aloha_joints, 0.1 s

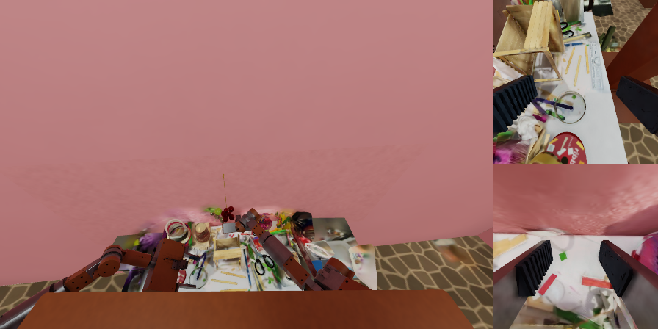R joints 130 -110 -125 -40 -8 58 37, 520 36 28, 49 6 -87, 12 -99 0, 51. L joints -80 -54 129 -124 -52 58 47, 273 200 136, 3 -71 -70, -100 -4 0, 88. Torso joints 98. Base. Camera 55 1 879, 75 -1 -66, -1 -100 1
[-1.403, -0.938, 2.252, -2.167, -0.906, 1.011, 0.828, 1.00, 2.268, -1.920, -2.181, -0.695, -0.145, 1.018, 0.642, 0.58, 0.098, 0.000, 0.000, 0.000]

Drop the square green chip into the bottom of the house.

[-1.403, -0.938, 2.252, -2.167, -0.906, 1.011, 0.828, 1.00, 2.275, -1.926, -2.186, -0.674, -0.157, 1.008, 0.654, 0.59, 0.098, 0.000, 0.000, 0.000]
